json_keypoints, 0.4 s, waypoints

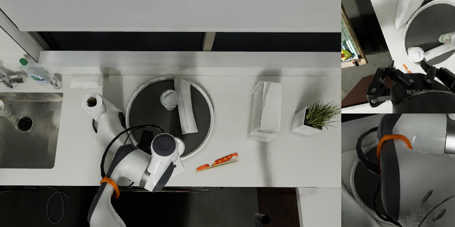R 497 -198 255, 1 0 -100, 98 -18 0, 88. Camera 359 -236 1389, 28 4 -96, 12 -99 0
{"arm": {"points": [496.0, -198.2, 375.2, 443.5, -188.1, 254.9, 549.7, -207.8, 255.4]}}

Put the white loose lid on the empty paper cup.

{"arm": {"points": [494.3, -197.4, 375.8, 441.6, -187.3, 255.6, 547.7, -207.0, 255.9]}}
